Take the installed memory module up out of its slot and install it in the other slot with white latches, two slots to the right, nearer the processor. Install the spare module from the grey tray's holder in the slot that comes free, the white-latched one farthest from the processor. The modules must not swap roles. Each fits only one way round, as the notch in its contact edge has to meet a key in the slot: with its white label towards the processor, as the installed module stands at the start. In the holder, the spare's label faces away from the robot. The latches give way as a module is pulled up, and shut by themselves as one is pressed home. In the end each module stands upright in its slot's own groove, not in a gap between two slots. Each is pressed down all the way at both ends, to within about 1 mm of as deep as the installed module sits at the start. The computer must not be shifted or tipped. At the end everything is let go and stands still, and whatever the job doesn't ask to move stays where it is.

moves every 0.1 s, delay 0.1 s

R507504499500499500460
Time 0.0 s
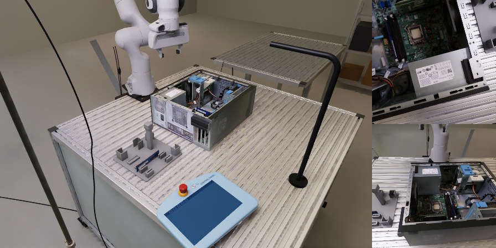C534 R482601545500600499419500441079e415523641

R513509498500499500460
R526517497500498500467
R533521495500497500489
R543526494501494500507
R548530493501493500500
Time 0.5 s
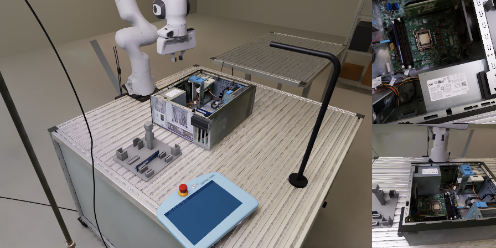C534 R493608544500600498422499437026e421520633

R551533492501492500500
R551533492500492500500
R546536493500492500500
R542540493500492500500
R534548494501493500500
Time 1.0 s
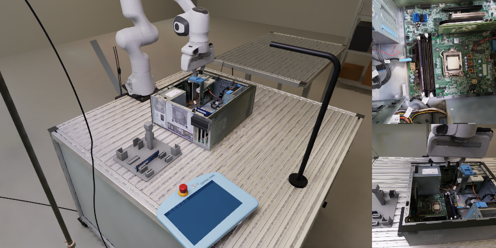C534 R518626541500600500433500426026e441517610

R529551495500495500500
R520555496
R514557497
R506554498
R503549497
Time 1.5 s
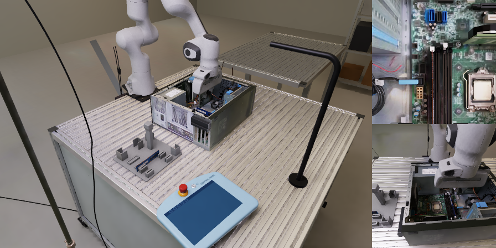C534 R529654540500600500437500422026e459524590

R501537498
R502531499
R502522499
R501518499
R501510498
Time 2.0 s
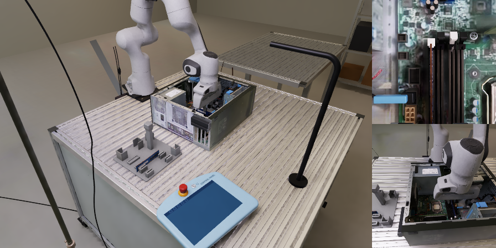C534 R529672540500600500437500422026e469532581

R501506499
R501503499
R501502500
hold
hold
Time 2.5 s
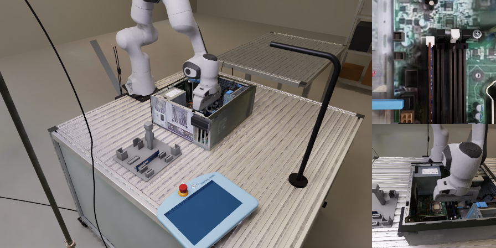C534 R529674539500600500437500422026e471534579

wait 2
R500504500500499500491
R500506502500499500491
R500508502500500500495
R500506501500500500506
R500505500
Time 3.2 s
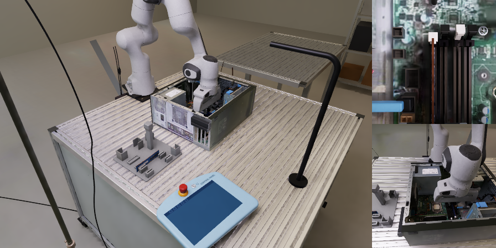C534 R529676540500600500438500422015e472535578

R500504499
R500504500
R500502500500500500485
R500501500500500500485
hold
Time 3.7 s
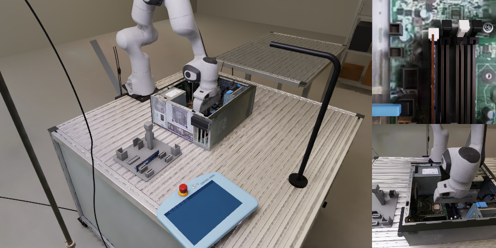C534 R529678540500600500438500422003e473536578

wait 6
R500499500
R500497500
R500496500
R500496500
R500495500
R500494500
R500493500
R500492500
R500492500
R501493499
R501496499
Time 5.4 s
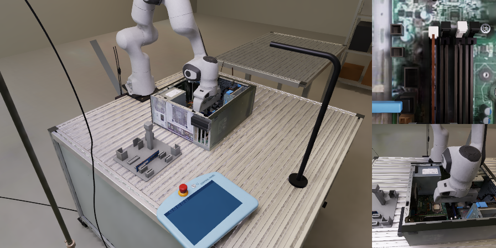C534 R529677540500600500438500422003e472535578

hold
hold
hold
hold
hold
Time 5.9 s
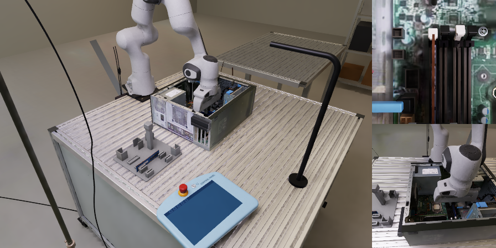C534 R529676540500600500438500422003e472535578

hold
R501500500
R502500499
R502499499
R502498499
R502494499
R501492499
R500490500
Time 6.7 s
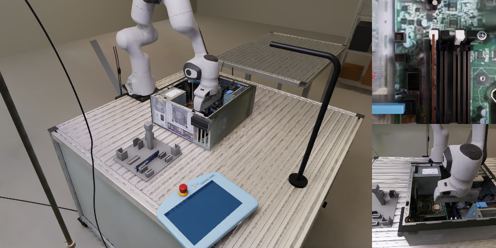C534 R530674539500600500438500422003e471534579

R499489501
R495491501502500502497
R493494499503499503497
R491498494503499504497
R492501492503500504497
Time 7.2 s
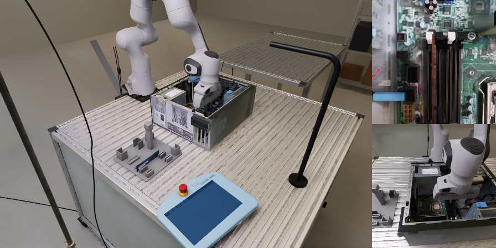C534 R528670539497600502438500421003e468531581

R494504494
R496506496
R498507499
R498506499
R499504499
